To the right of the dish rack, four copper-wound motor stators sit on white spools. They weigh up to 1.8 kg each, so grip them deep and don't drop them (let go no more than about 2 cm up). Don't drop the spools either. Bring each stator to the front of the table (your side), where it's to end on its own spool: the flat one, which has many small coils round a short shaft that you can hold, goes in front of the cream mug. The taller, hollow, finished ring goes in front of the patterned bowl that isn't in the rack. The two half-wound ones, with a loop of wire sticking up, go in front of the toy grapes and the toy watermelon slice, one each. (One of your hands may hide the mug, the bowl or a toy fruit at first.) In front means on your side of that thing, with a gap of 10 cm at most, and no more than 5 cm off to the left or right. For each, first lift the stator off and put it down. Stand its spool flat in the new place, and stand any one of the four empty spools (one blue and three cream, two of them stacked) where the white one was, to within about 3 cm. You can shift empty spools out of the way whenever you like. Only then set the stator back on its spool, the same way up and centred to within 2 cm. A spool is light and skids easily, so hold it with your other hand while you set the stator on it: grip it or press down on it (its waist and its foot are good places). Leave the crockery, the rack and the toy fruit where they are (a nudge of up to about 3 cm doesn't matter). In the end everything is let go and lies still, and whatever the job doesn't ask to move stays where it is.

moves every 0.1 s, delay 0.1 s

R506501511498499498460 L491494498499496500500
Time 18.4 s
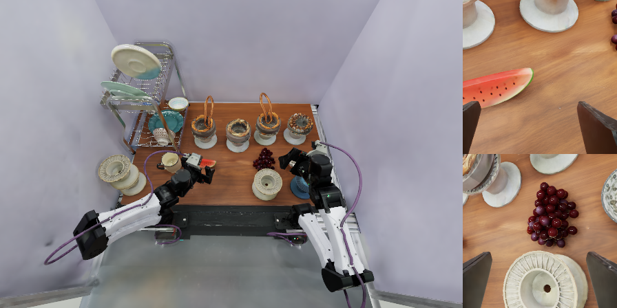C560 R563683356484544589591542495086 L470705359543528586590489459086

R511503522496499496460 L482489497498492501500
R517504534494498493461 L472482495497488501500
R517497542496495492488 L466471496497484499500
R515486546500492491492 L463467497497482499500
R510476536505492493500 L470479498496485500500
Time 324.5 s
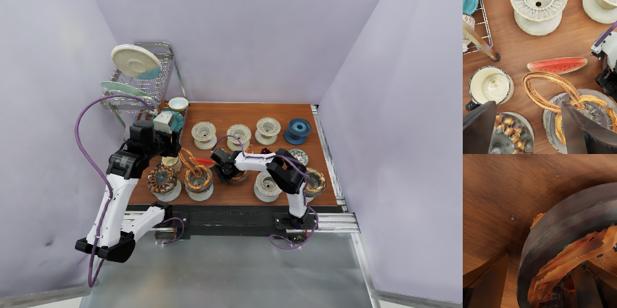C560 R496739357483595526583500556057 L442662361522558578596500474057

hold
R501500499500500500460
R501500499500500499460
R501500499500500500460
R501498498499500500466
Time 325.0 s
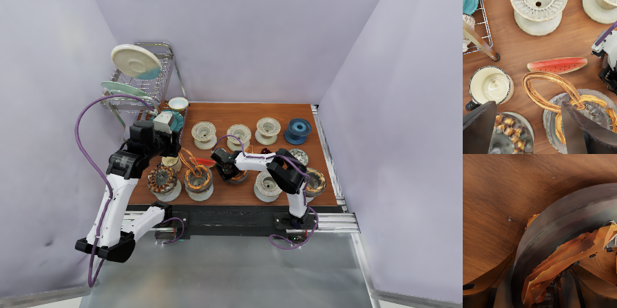C560 R496739358483595527583499556036 L442662361522558578596500474057

R501498498499500500466
R501498498499500500466
R498491503502500501490
R495484508505500502490
R495484508505500502490
R495485507504500502490
R495485507504500502490
R495485507504500502490
R495485507504500502490
R495485507504500502490
R495485507504500502490
R495485507504500502490
R495486507504500502490
R495486507504500502490
R494483509505500503490
R493480511507500503490
R493480511506500503490
R493480511506500503490
R493480512506501503490
R492480511507500504490
R492471510506500504490
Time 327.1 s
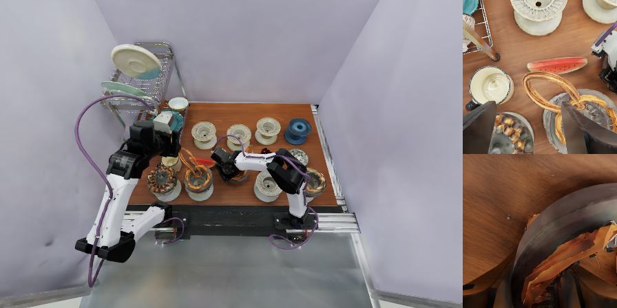C560 R497739358484595526583499556036 L442662361522558578596500474057

R493463509505500504490
R495451508504499503490
R494442506504497504490
R497436504503494504490
R501434500503491504490
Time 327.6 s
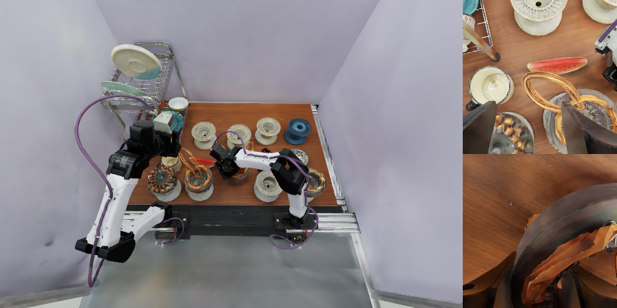C560 R497731357485596525582498557036 L442662361522558578596500474057

R504444499502491503490
R513450494501490501490 L507504498497501498460
R519453490500489501490 L514508496495501496460
R517462492501490501490 L515509496494501495460
R522464488501489502490 L524514493491501493481
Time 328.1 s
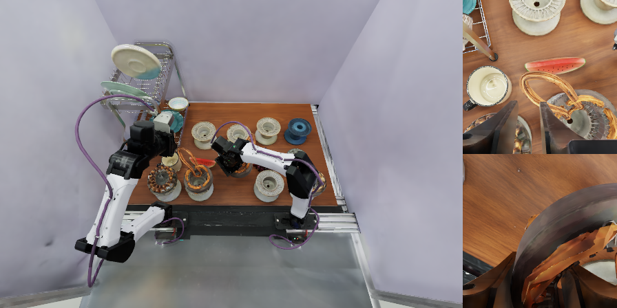C560 R500715355482596521576499565036 L443662361523558578596497473016

R525466486502489503490 L529518491488501491486
R526470484502489503490 L534521489486501490500
R534479480502489502490 L536523488484499490500
R540489477501489500490 L538522487484498489500
R541497477500489499490 L539522487484497489500
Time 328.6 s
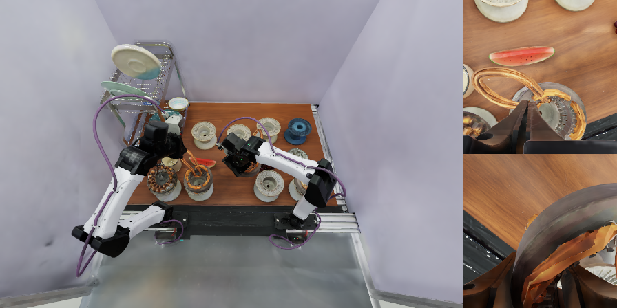C560 R510703348477595520567500574036 L455668359532565569594484471000

R540500478500489499490 L540521487484496489500
R536501480501488501490 L541520488484495489500
R533502481501487502490 L543520490484494489500
R530505483501487502490 L544521493485494488500
R526508485501487501490 L544521495486493488500
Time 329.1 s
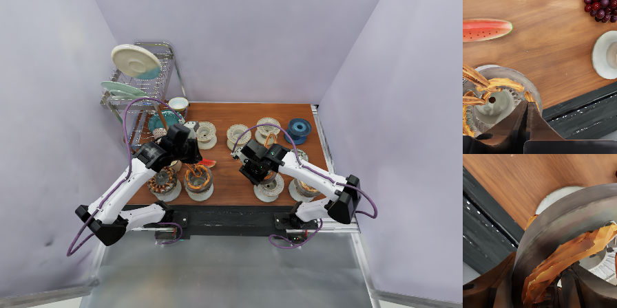C560 R527700338476596517558500581036 L470676353539575554592468477000

R523512487500488501490 L545521496487493488500
R512512493500490501490 L536513497491495490500
R507514497500490502490 L536514499491495490500
R502516500501490502490 L537516501490495489500
R501519501501489503490 L542523500488495488500
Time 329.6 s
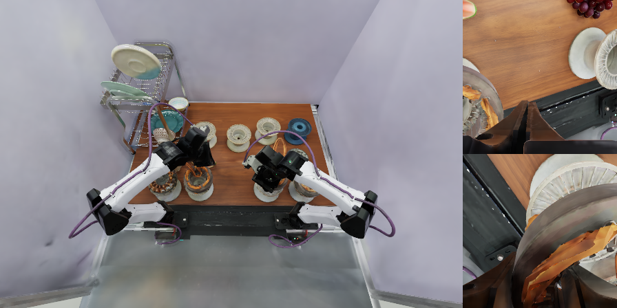C560 R539701331475596513549501587036 L483685353542578546590457490000

R497516503501491502490 L535520499490497491500
R493514506501493503490 L535520499490497490500
R489513508502494503490 L536518502490497489500
R488516509502494504490 L541524503488496488500
R487515510502496504490 L533520500490498491500
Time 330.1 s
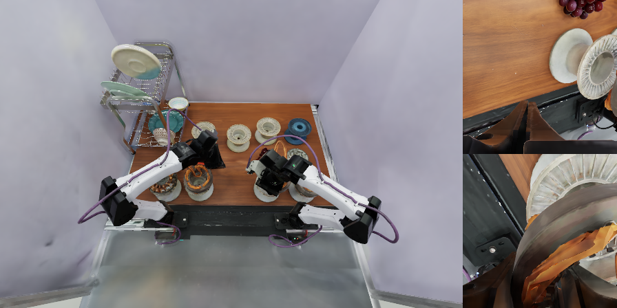C560 R543704328475596511542501591036 L493694354547580538586449502000

R485511511502497504490 L534521500490498490500
R483508513502498504490 L535519500490498489500
R483507513502498505490 L540525502488497488500
R483507513502499505490 L532521499490498491500
R483507513502499504490 L533521498489498491500
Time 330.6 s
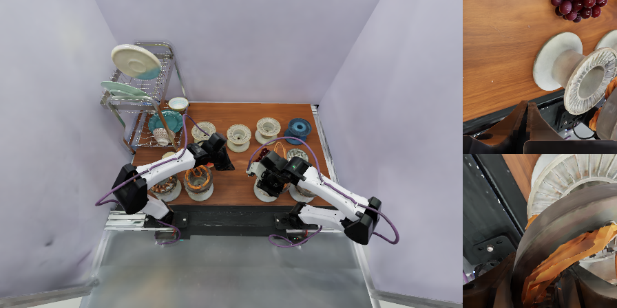C560 R544705328475596510539501592036 L504706356551581529581443514000

R484507512502499504490 L535519498489498490500
R486506511502499503490 L540524500487498489500
R488504509502499503490 L533520498489499492500
R491501507502500503490 L534519496489499491500
R494498505502500503490 L538515495489499490500
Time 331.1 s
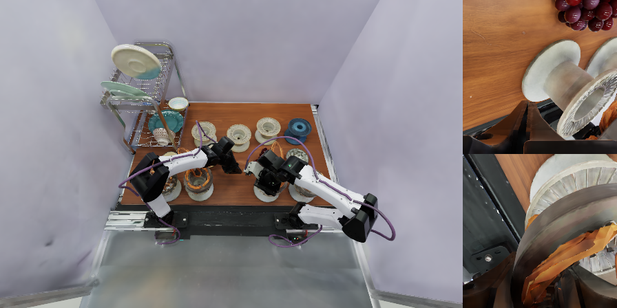C560 R541707330473596509539502592036 L513718357555581520577441527000

R497498503 L544519495487498489500
L536515495489499491500
L537509496489499491500
L538500497491499490500
L541500497491500490500
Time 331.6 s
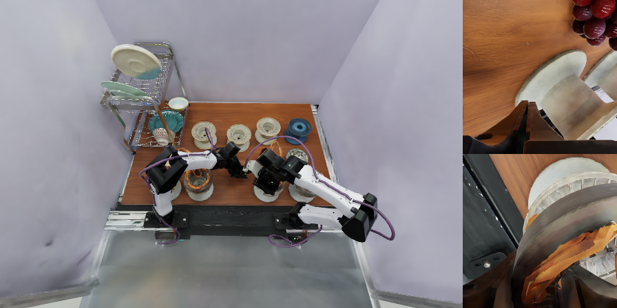C560 R539707331471595511538501592036 L520729356558581511573443538000

L537503494491501492500
L530502493492501493500
L526498494493501494500
L524495494495501494500
L523495494495502494500
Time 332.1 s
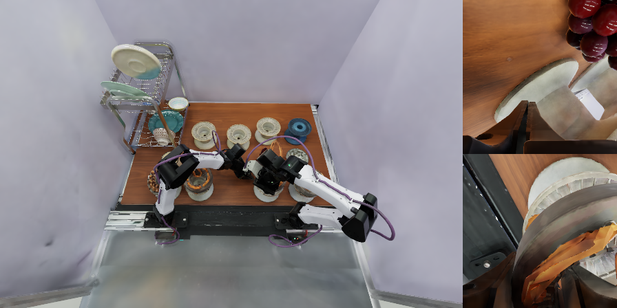C560 R539707331471595511539501592036 L529733355562578504568443546000

L521496493496502495500
L520497493496502496500
L519497493496502496500
L519496493496502496500
L516494494497503496500
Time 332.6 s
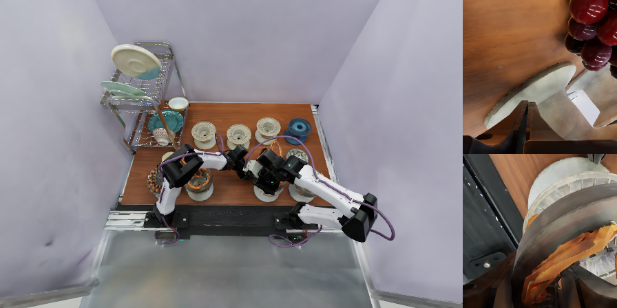C560 R539707331471595511538501592036 L533735355563577501567444549000

L514493494498503496500
L513492495499503496500
L512492495499503497500
L511492495499503497500
L511493495499503497500
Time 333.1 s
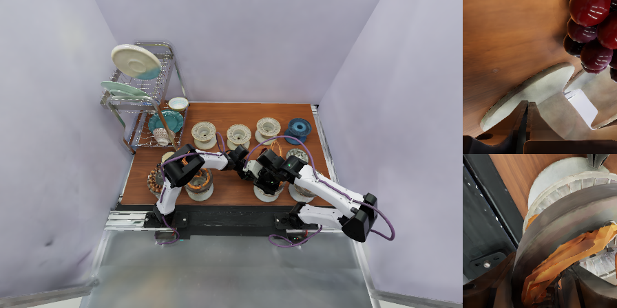C560 R539707331471595511538501592036 L534735355565576500566444550000

L509494495499502498500
L505498495
L502500497
hold
hold
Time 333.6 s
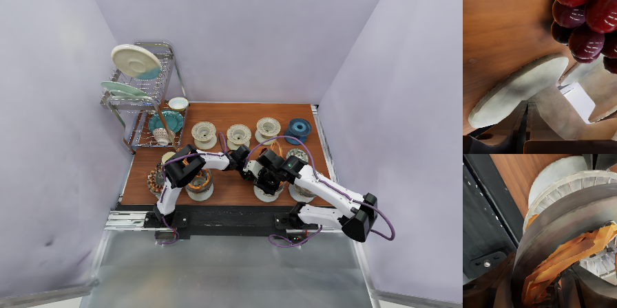C560 R540707331471595511538502592036 L537734353566575498566443549000

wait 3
L503504499
L506507497
L507509496
L506509497
L505508500
L503505503
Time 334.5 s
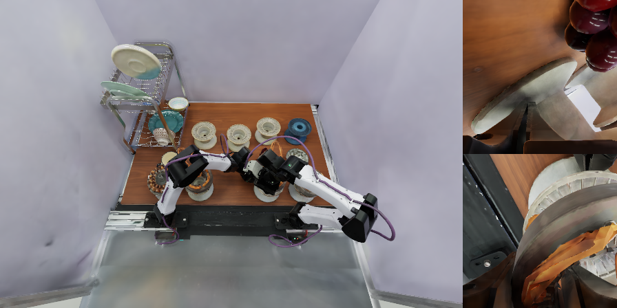C560 R540707331471595511538501592036 L538736351566575496566444550000

L500508502
L498511501501499502500
L496513500501499503500
L495513500501499504500
L494513500501499504500
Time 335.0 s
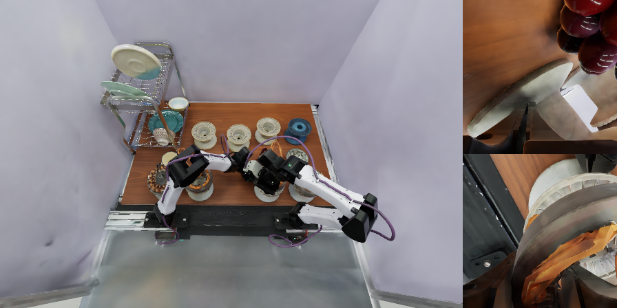C560 R540707331471595511538501592036 L540736352567574497565443550000

L494513499501499504500
L494513499501499504500
L494513499501499504500
L494513499501499504500
L494512499500499504500
L494512498500499504500
L494512498500499504500
L494512498500499504500
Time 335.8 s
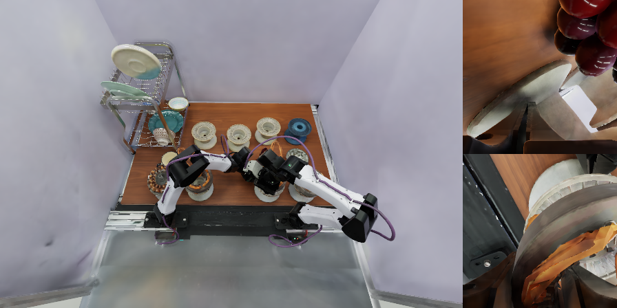C560 R540707331471595511538501592036 L540736352568574498565442549000

L493512497499500504500
L493511497499500504500
L493511497499500505500
R501504500 L495510498499499504500
R502509499 L496508499499499504500
R503514499 L496508499499499504500
R504520498 L496508499499499504500
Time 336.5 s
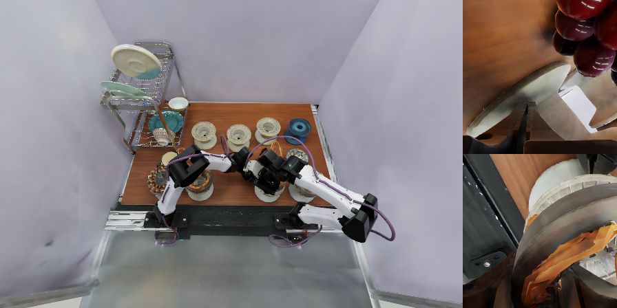C560 R540707331471595511539501592036 L540736352568573498565441549000

R505522498 L496508499499499504500
R504522499 L496508499499499504500
R502518501 L496508499499499504500
R500515502 L496508499499499504500
R498511502 L496508499499499504500
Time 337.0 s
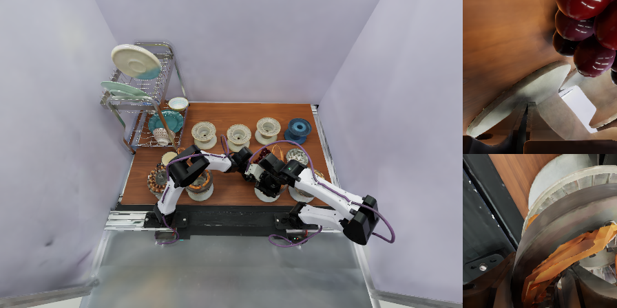C560 R542713330472596510539502592036 L540736352568573498565441549000

R498508502 L496508499499499504500
R498506501 L496508499499499504500
R499506501 L496508499499499504500
R499506500500500500522 L496508499499499504500
R499506500500500500522 L496508499499499504500
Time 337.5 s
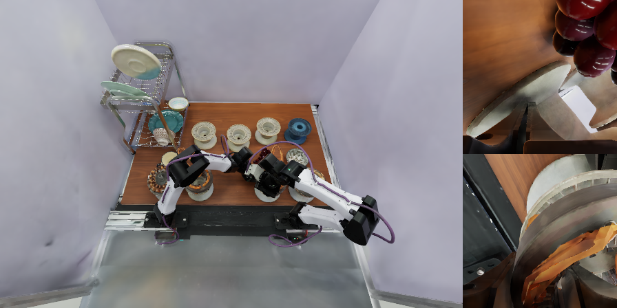C560 R542714330471595511539501592036 L540736352568573498565441549000

R500505500500500500521 L496508499499499504500
R505511490494500496500 L496508499499499504500
R510518484489500493500 L496508499499499504500
R510517484490500493500 L496508499499499504500
R510514485491501494500 L496508499499499504500
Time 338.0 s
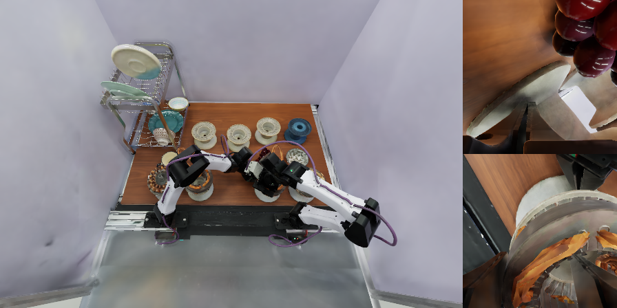C560 R539712334466592518538496592057 L540736352568573498564441549000

R510508486492501495500 L496508499499499504500
R510503488494501496500 L496508499499499504500
R507501490495501497500 L496508499499499504500
R504500492496500498500 L496508499499499504500
R503489494498501501500 L496508499499499504500
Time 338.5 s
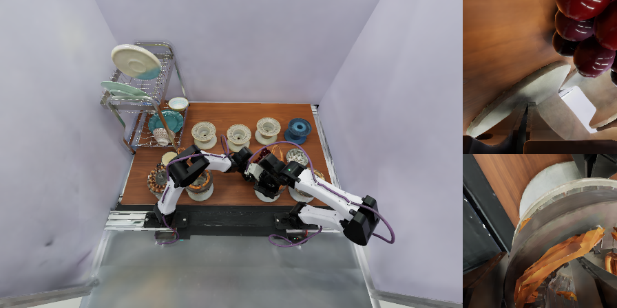C560 R541714332471594514538498592057 L540736352568573498564441549000

R503478495499501503500 L496508499499499504500
R502460496501501507500 L502497500500500499500
R500444497503500511500 L509485502501501495500
R500450496503500510500 L509485502501501495500
R502465493500499507500 L508486502501501495500
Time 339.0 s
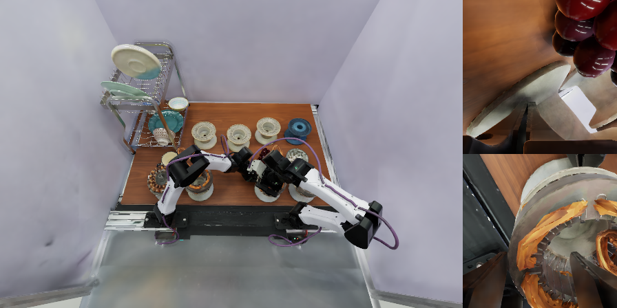C560 R542704333466593517540498592057 L540736352568573498564441549000

R503482491498498503500 L508486502501501495500
R503487492497498502500 L508486502501501495500
R500484495499498503500 L508486502501501495500
R498482497500498504500 L508486502501501495500
R498484497500498504500 L508486502501501495500
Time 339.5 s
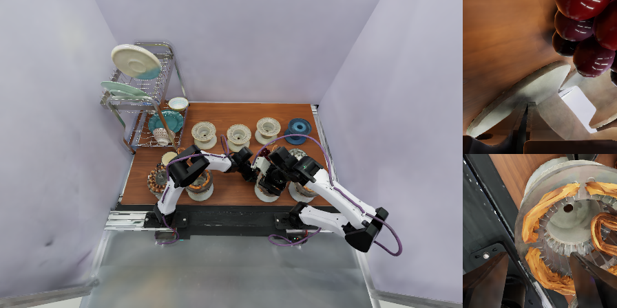C560 R543698331464592517540499592057 L540736352568573498564441549000

R498487497500498503500 L508486502501501495500
R498490497500499503500 L508487502501501495500
R498491497500499503500 L507487502501501496500
R497491498500499503500 L506488503501500496500
R497491498500499503500 L505489503501500496500
